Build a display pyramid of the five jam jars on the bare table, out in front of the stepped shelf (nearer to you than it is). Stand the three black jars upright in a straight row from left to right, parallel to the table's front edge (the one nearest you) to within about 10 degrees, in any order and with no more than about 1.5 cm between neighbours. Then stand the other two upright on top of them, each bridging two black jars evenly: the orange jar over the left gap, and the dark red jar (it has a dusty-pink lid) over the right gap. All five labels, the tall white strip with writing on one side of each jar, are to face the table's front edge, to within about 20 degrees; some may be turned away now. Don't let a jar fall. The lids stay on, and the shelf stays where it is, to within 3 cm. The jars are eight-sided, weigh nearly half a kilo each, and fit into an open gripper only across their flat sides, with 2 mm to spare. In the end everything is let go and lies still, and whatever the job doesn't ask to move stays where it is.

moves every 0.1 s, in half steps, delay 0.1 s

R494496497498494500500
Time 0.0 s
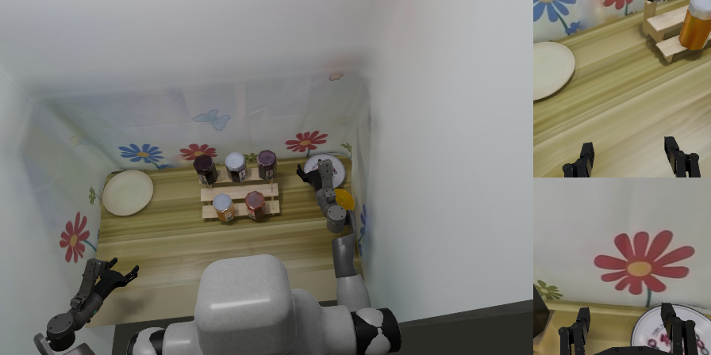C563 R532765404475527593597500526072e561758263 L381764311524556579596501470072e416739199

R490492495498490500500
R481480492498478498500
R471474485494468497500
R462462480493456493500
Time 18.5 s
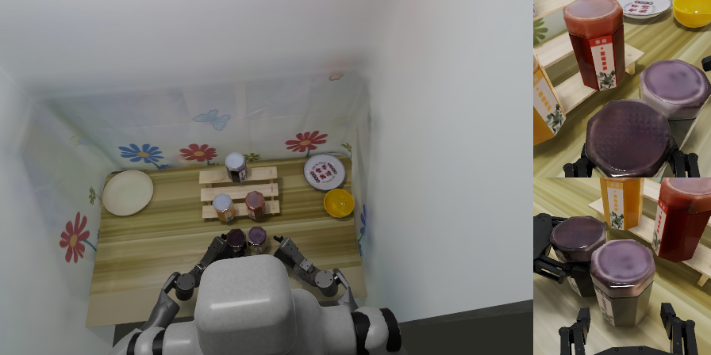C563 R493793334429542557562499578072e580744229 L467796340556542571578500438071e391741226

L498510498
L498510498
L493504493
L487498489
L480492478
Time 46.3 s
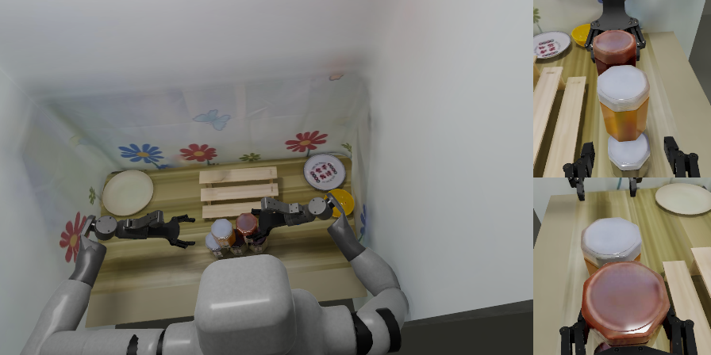C563 R476769342410543491491501600070e583745284 L435759335590543510511501401071e367712250

R497496492
R496492498
R498492500
R498492500
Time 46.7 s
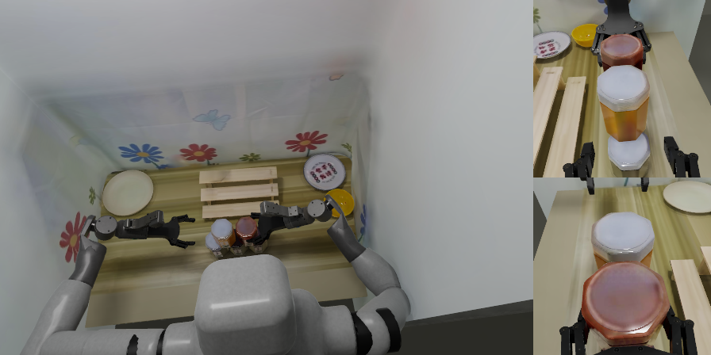C563 R475769341410543491489500599070e584745284 L435759335590543510511501401071e367712250

R498492500
R498492500
R498492500
R498494500
R498496502
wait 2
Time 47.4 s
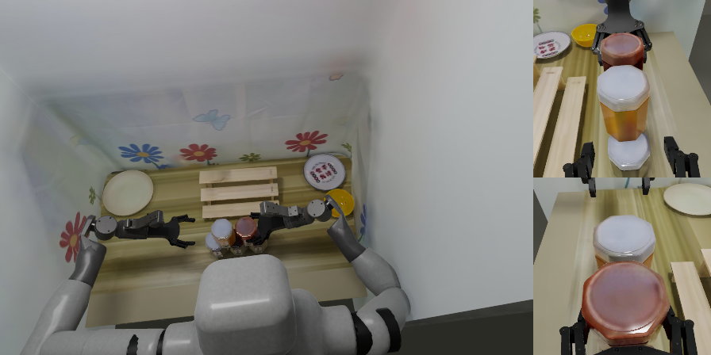C563 R475769341410543491489499599070e584745284 L435759335590543510511501401071e367712250

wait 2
R494502501
R488502501
R490508499
R498514500
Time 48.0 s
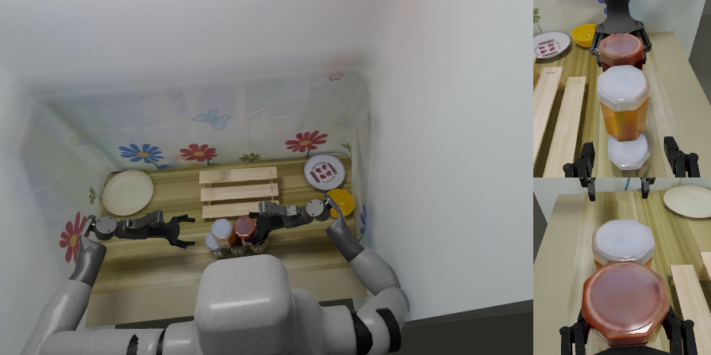C563 R474768341410542490489499599070e583745284 L435759335590543510511501401071e367712250

R500516500
R500516498e510492505
R500512498498500500514e510492505
R502508498
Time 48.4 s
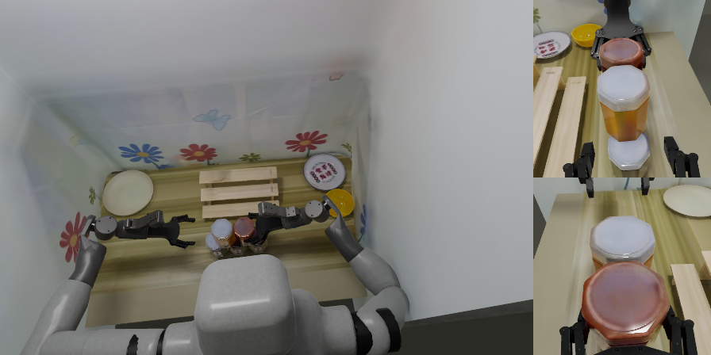C563 R473770341410542491489499599070e584745285 L435759335590543510511501401071e367712250

R502506500
R502508498
R502508498
R502510498
R510504499
R520500502
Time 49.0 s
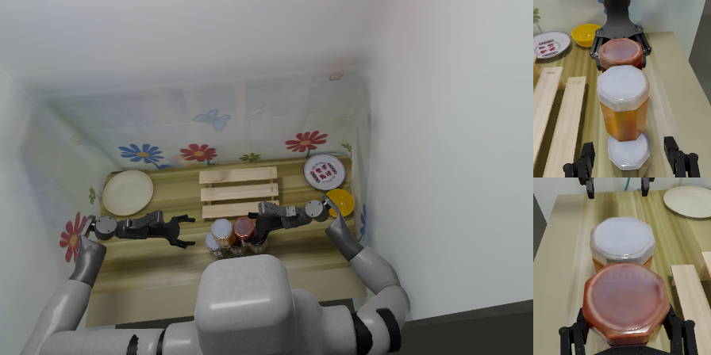C563 R473770341410542490489499599071e584744285 L435759335590543510511501401071e367712250

R532490505
R540482506
R555474508
R569468509e553460494
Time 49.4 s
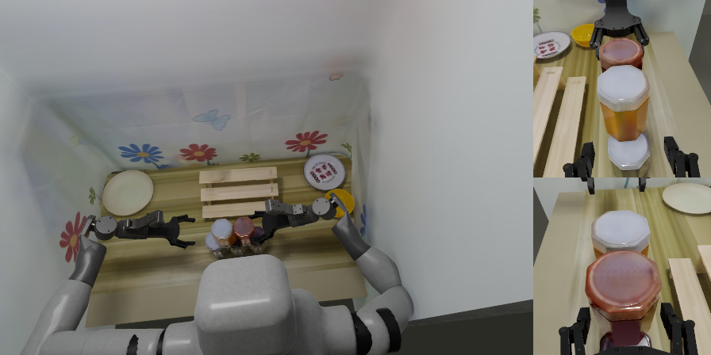C563 R481767342410542490489500599071e590741284 L435759335590543510511501401071e367712250

R571468510e557454496
R569472509
R548480503
R532488501
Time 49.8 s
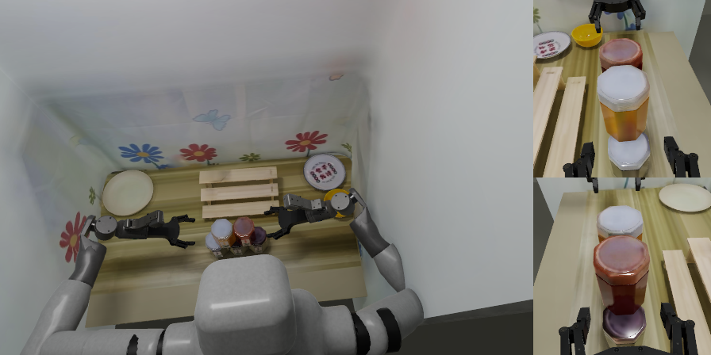C563 R494761344410542491489500599071e598734283 L435759335590543510511501401071e367712250

R513494495
R504498498e512486501
Re510488503
hold
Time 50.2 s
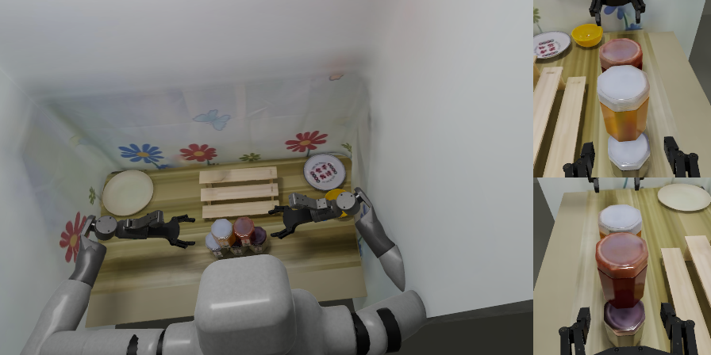C563 R496760343410542490489500599071e600732282 L435759335590543510511501401071e367712250

hold
hold
hold
hold
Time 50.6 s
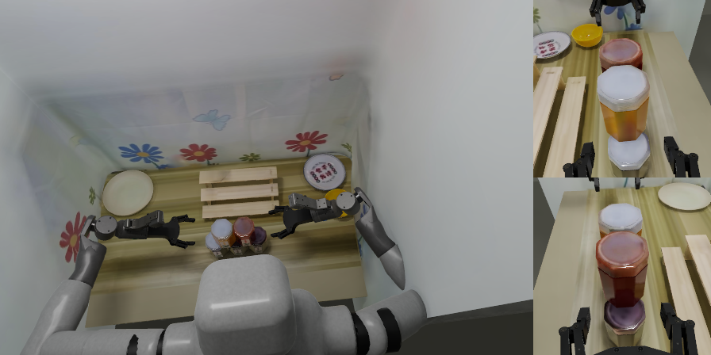C563 R496760343410542490489500599071e600732283 L435759335590543510511501401071e367712250

hold
hold
hold
hold
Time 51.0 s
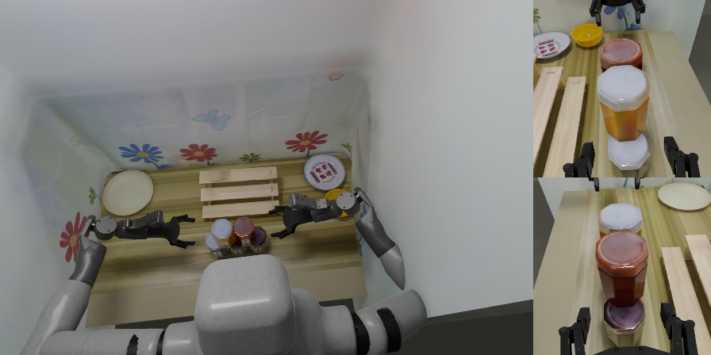C563 R496760343410542490489500599071e600732283 L435759335590543510511501401071e367712250

hold
hold
hold
hold
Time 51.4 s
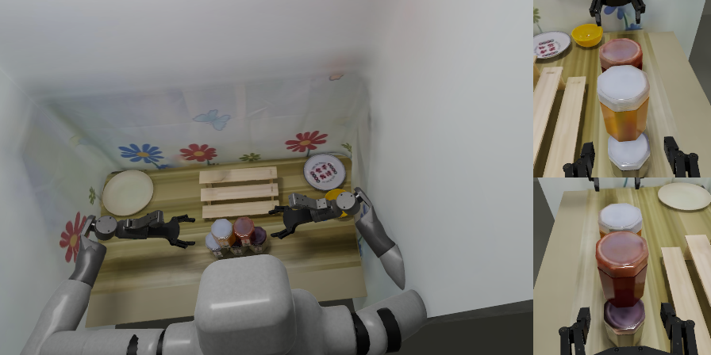C563 R496760343410542490489500599071e600732283 L435759335590543510511501401071e367712250

done
